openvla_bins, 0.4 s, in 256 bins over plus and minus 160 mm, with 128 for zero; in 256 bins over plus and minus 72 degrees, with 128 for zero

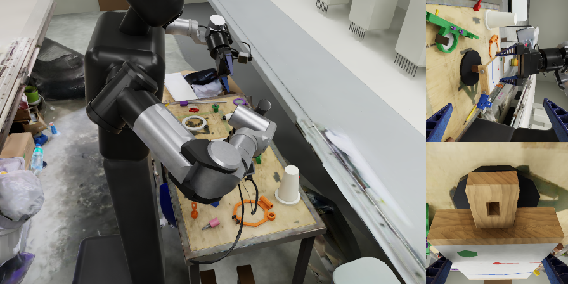R 63 43 1257, -13 38 92, -96 18 -21, 92. L 67 -231 1424, 27 84 -47, 9 -51 -85, 100. Camera 905, 0 -79 -62

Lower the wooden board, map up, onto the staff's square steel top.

128 127 128 128 128 128 126 128 128 128 128 128 128 248
